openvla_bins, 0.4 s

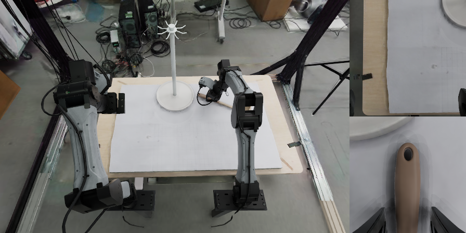R 187 -106 1085, -33 35 88, 42 -78 46, 43. L -235 -38 707, 0 4 100, 100 -3 0, 98. Camera 897, -1 -51 -86

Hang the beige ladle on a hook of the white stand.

128 129 128 127 128 128 108 128 128 128 128 128 128 255
